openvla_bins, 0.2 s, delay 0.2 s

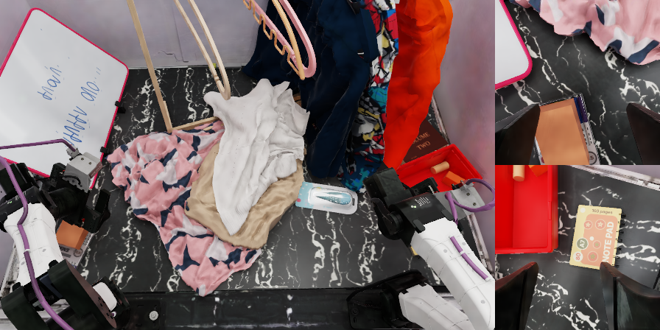R 384 111 886, 74 -7 67, 38 87 -33, 65. L -364 90 947, 30 -18 94, 87 45 -20, 90. Camera 957, -1 -51 -86

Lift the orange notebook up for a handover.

128 134 135 127 130 130 241 128 128 128 128 128 128 255
